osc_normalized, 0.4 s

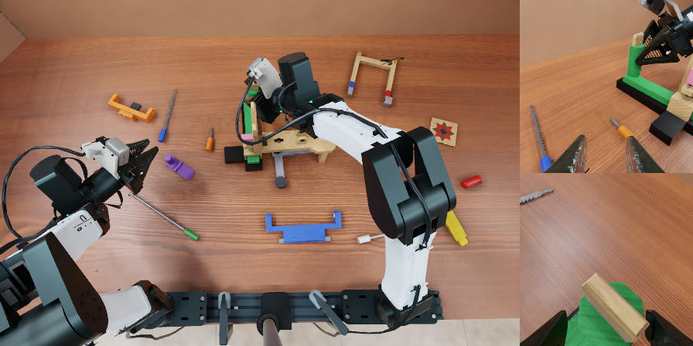R 496 37 85, 51 59 -63, 76 -65 0, 51. L 333 267 145, 74 -64 -19, -65 -76 2, 26. Camera 62 30 787, 31 0 -95, -1 -100 0

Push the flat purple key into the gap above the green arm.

[-0.031, -0.065, 0.185, 0.006, -0.046, -0.005, -0.11, -0.052, 0.068, -0.298, 0.086, 0.129, 0.082, 0.45]
